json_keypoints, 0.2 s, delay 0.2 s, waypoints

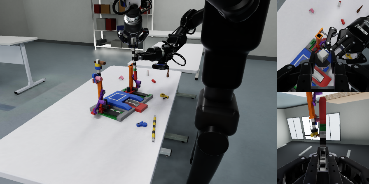R 392 39 235, 39 92 0, -92 39 11, 12. L 400 42 299, 26 -60 -76, -89 -46 7, 30. Camera 28 912 470, 34 -85 -40, -93 -37 0
{"right": {"points": [345.2, -71.5, 234.5, 406.8, 32.8, 232.9, 377.2, 45.3, 236.3]}, "left": {"points": [369.5, 114.4, 390.0, 377.9, 30.5, 300.9, 422.5, 53.6, 297.6]}}

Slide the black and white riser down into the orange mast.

{"right": {"points": [344.9, -71.4, 236.1, 415.3, 29.1, 232.0, 367.8, 49.2, 237.4]}, "left": {"points": [369.4, 114.4, 389.9, 390.6, 37.8, 299.4, 408.4, 46.9, 298.1]}}
